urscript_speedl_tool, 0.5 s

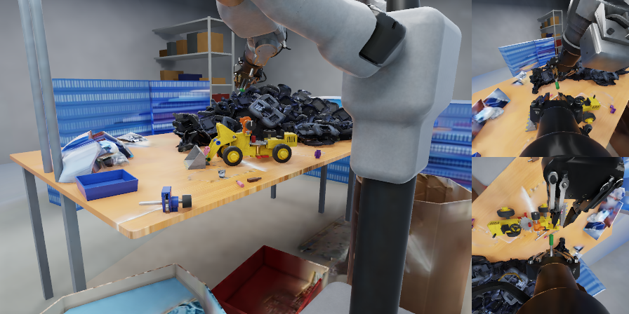R 16 11 1189, -36 83 44, -93 -29 -21, 7. L 17 6 1096, -21 48 86, 98 12 17, 26. Camera 295, 0 23 97, 100 0 0

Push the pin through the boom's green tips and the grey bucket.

speedl(in_tool([0.000, 0.000, -0.001, 0.00, 0.00, 0.00]), a=5) # right
rq_move(255) # right
speedl(in_tool([0.022, 0.018, 0.012, -0.21, -0.02, -0.55]), a=5) # left
rq_move(177) # left
